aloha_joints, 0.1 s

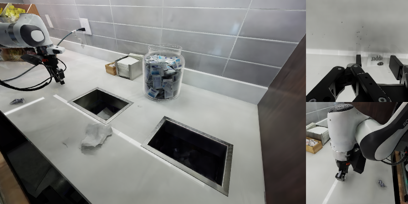R joints 21 20 10 -124 -7 143 32, 480 295 16, -1 -1 -100, -8 100 -1, 50. Camera 231 -575 399, 67 44 -60, 57 -82 3
[0.370, 0.355, 0.177, -2.156, -0.130, 2.495, 0.550, 0.57]

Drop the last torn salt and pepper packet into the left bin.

[0.364, 0.359, 0.180, -2.169, -0.126, 2.533, 0.529, 0.52]
